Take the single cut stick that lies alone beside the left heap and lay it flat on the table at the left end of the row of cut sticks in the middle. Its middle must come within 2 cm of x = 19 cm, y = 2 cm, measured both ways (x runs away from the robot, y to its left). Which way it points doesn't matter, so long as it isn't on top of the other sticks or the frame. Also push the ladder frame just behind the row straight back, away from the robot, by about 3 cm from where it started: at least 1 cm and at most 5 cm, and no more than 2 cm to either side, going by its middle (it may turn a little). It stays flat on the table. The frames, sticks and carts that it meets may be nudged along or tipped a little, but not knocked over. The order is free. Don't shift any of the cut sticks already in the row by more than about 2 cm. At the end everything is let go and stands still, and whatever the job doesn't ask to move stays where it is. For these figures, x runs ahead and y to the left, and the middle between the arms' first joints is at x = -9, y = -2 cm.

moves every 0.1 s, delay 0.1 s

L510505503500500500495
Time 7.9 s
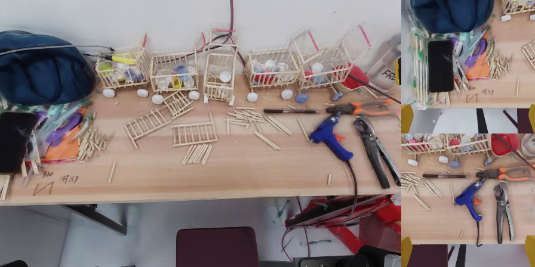C561 R588565309498588547600500504093 L410565302498589545600501503093

L520510505499499499495
L530515508499498499486
L534515511501497499489
L533514512503494500494
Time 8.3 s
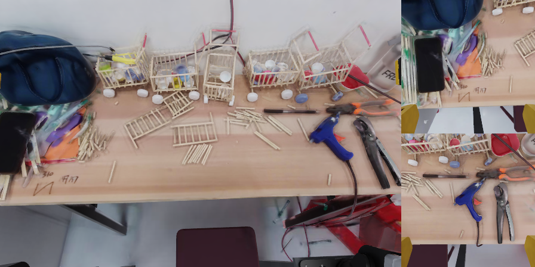C561 R588565309498588547600500504093 L419571304501591541600499499078

L520506510504493500500
L519505511505492500489
L522506512505493500489
L530513513503494500494
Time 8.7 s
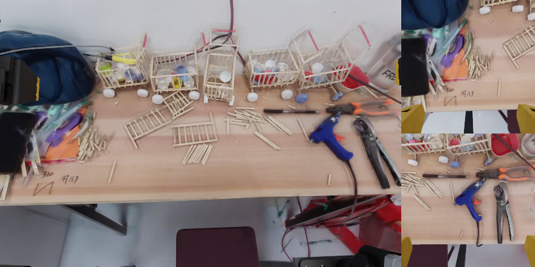C561 R588565309498588547600500504093 L428575306500591541600499501068

L522509511503495499500
L521511513503493499489
L524515515502493499489
L532520516501494500494
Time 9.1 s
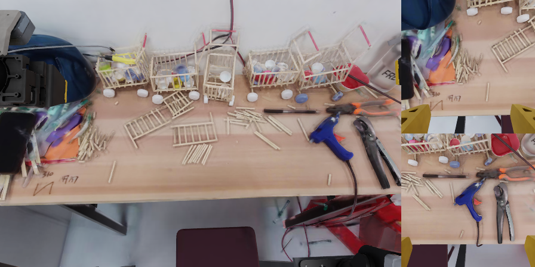C561 R588565309498588547600500504093 L438579308501591541600498502058

L523515514501495500500
L521515514502493500489
L523515514503493499489
L531520515502494499494
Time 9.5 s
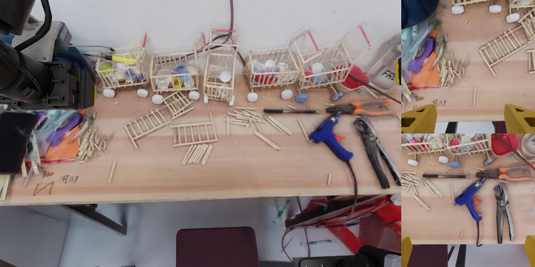C561 R588565309498588547600500504093 L447585311501592540600498504047

L524516512501495500500
L523517514501494500489
L524517514502494500489
L532522515502495499494
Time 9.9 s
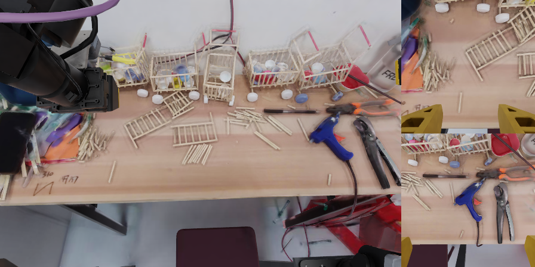C561 R588565309498588547600500504093 L456591313501592539600497505037

L523517512502496500500
L522518513502495500489
L524519513502495500489
L532524514502495500494
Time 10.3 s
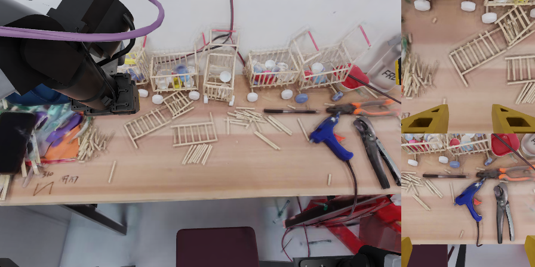C561 R588565309498588547600500504093 L464597316501593538600496506026

L524518512502496500500
L523517514502495499489
L524516515503495498489
L531521517503495499494
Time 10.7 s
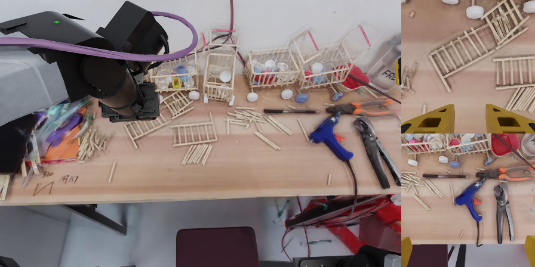C561 R588565309498588547600500504093 L472605317501593536600496508016

L526514514503497499500
L527513516504496498494
L527513517505496498494
L532520519504496498500
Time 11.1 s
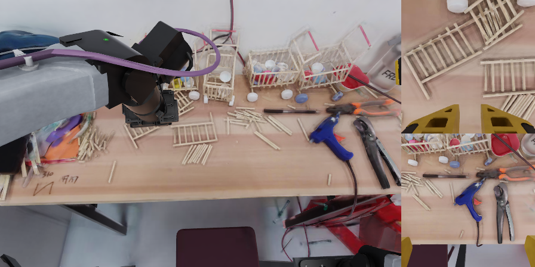C561 R588565309498588547600500504093 L480613320501594535599496509011

L525516514503497499500
L522517514503497499500
L520515514504497499500
L523516515505497499500
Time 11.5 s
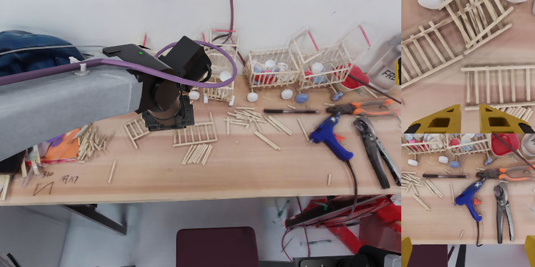C561 R588565309498588547600500504093 L487621322501594534599495510011

L521517513504498499500
L518513512504498499500
L514508512505497499500
L512506511505497500500
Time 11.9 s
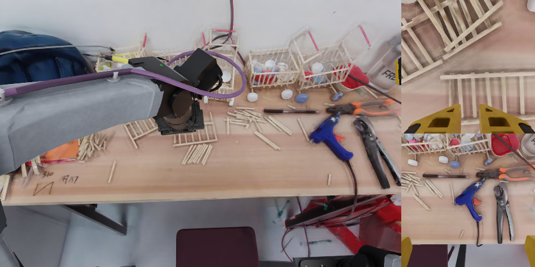C561 R588565309498588547600500504093 L492627323502594534599495510011

L511505510504498500500
L510506509503498500500
L508506509503498500500
L508506509503498501500
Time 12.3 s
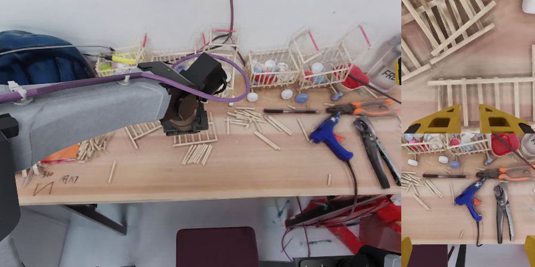C561 R588565309498588547600500504093 L494629324502594535599494511011

L508506508503499501500
L507503507503499501500
L505501507503499501500
L504499507503498501500
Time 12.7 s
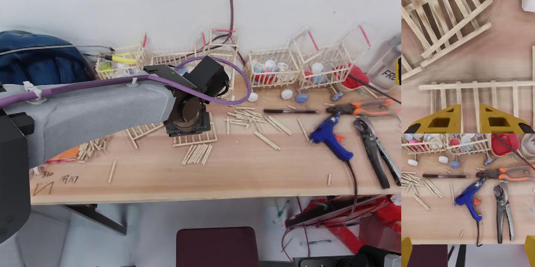C561 R588565309498588547600500504093 L495631324502594535599494511011

L504499506503498501500
L503499506503498501500
L503500506503499501500
L503500506503499501500
L503500506503499501500
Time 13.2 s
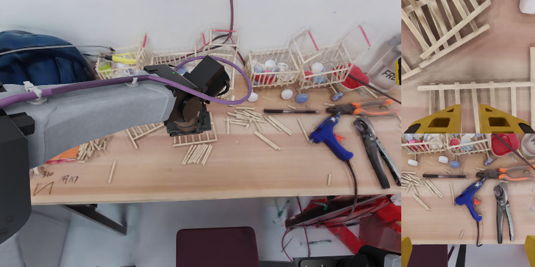C561 R588565309498588547600500504093 L495631324502593535599493511011

L502500505503499501500
L502500505502499502500
L502500504502499502500
L501500504502499502500
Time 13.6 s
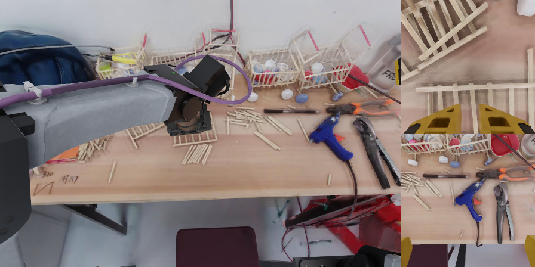C561 R588565309498588547600500504093 L495631325503593536599493511011

L501500504502499502500
L501500504502499502500
L501500504502499502500
L501500504502499502500
L501501504
L501501502
hold
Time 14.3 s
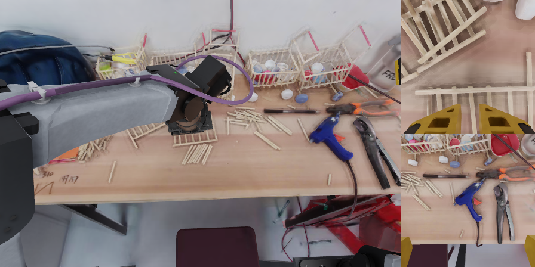C561 R588565309498588547600500504093 L496631325501593537599494511011

hold
hold
L501502499497500500500
L501504497493501501500
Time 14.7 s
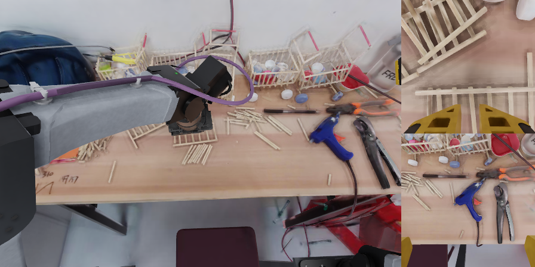C561 R588565309498588547600500504093 L496631326501593538599494511011

L501507493489502502500
L498509489487502502500
L495512487488502502500
L494514486490502503500
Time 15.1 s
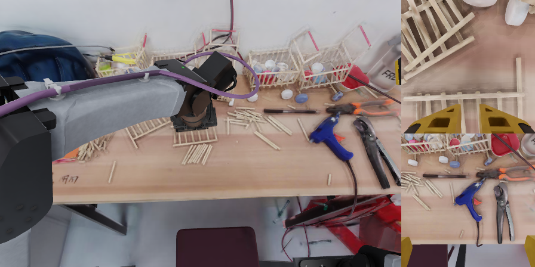C561 R588565309498588547600500504093 L498632327501594534599495511011

L495513488491501502500
L495513490492501502500
L496512492493501502500
L496510492493501501500
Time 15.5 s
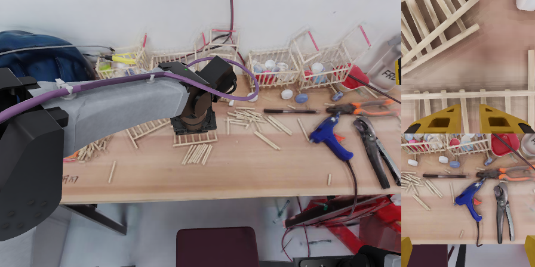C561 R588565309498588547600500504093 L498635325499595531599497511011

L496510493494501501500
L496511493494501501500
L497512492494501502500
L497514492493501502500
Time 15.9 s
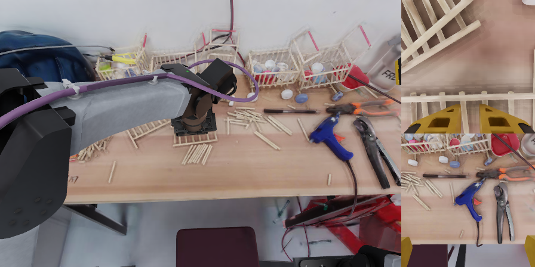C561 R588565309498588547600500504093 L498636326499595530599498511010

L500500500500500500500
L500500500
hold
L498501499
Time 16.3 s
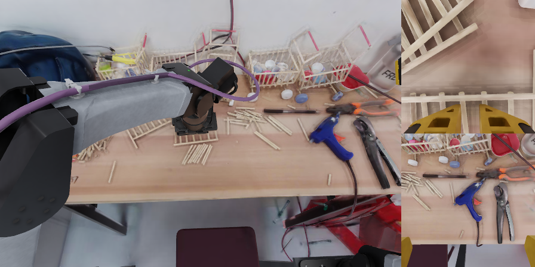C561 R588565309498588547600500504093 L498636326499595530599498511010

L497501501
L495500503
L493500507
L491501510
L492502512
L490504514
L490504514
L490505511
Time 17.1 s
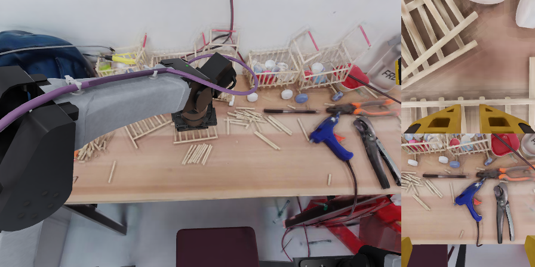C561 R588565309498588547600500504093 L498635330499595532599496512010

L491506507498502501500
L492506504497503501500
L493499502498502501500
L493493501499502500500
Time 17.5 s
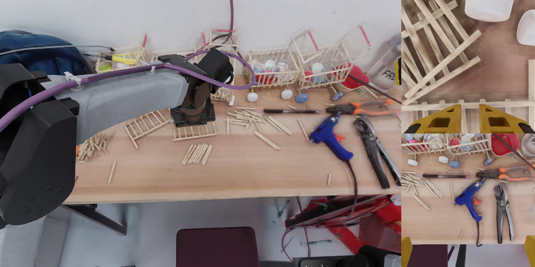C561 R588565309498588547600500504093 L497635332499595532599496512010

L487481494497503500500
L481471487496505500500
L471466478494506499500
L464462470493507499500
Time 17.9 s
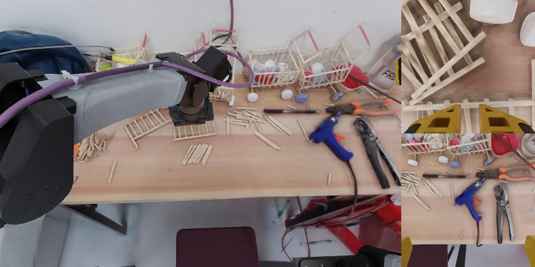C561 R588565309498588547600500504093 L495632331499595531599497511010

L460466465493507499500
L460475463492507499509
L459483460491508500509
L460487460490508499506
